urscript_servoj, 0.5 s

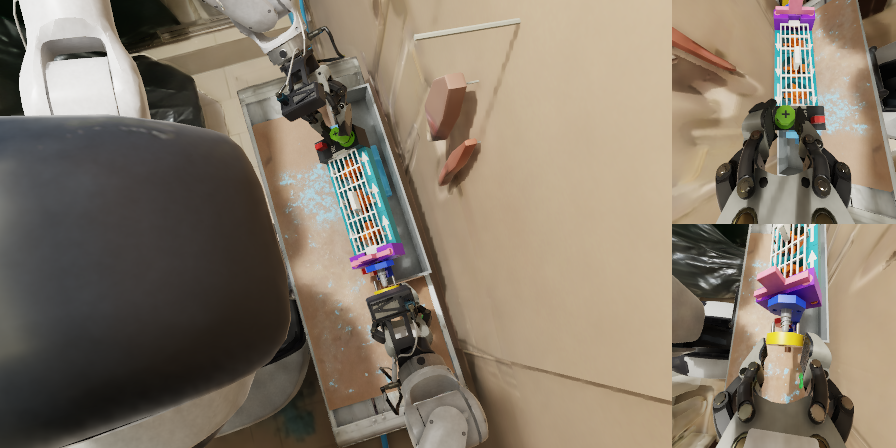R joints -22 -31 4 -111 -36 -38 19, 316 -47 171, -5 80 -60, 100 8 2, 48. L joints -84 -17 120 -117 70 -9 37, 299 247 225, 30 -81 -51, -88 -3 -47, 23. Camera 216 -62 1056, 5 18 -98, 97 -25 0
servoj([-0.3871, -0.5325, 0.0720, -1.9343, -0.6346, -0.6652, 0.3287]) # right
rq_move(153) # right
servoj([-1.4708, -0.2928, 2.0927, -2.0458, 1.2181, -0.1601, 0.6474]) # left
rq_move(206) # left

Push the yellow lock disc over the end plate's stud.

servoj([-0.3822, -0.5664, 0.0693, -1.9409, -0.6203, -0.6316, 0.3620]) # right
rq_move(241) # right
rq_move(255) # left
